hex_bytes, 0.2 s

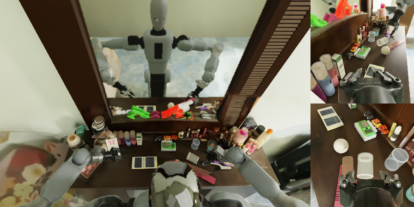R 320 1146 483, -50 81 31, 47 -5 88, 71. L -172 1050 472, 79 50 34, 40 0 -92, 25. Camera 1228, 1 76 65, 100 -1 0

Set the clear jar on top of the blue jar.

8127F680081781088E49F800800800800800800BF8
